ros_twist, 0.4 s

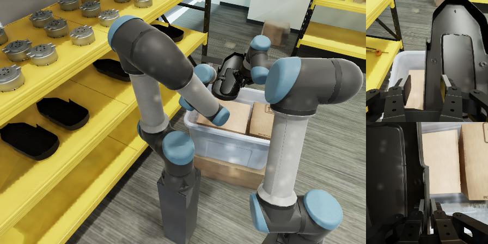R 544 186 143, 22 20 -96, 14 -98 -17, 6. L 476 313 190, 79 11 -61, 16 -99 2, 38. Camera -500 -37 952, 60 32 -73, 47 -88 0

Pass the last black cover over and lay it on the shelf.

right_twist: {linear: {x: 0.000, y: 0.000, z: 0.000}, angular: {x: 0.00, y: 0.00, z: 0.00}}
right_gripper: {position: 0.000}
left_twist: {linear: {x: 0.034, y: 0.006, z: -0.027}, angular: {x: 0.01, y: -0.01, z: -0.02}}
left_gripper: {position: 0.038}
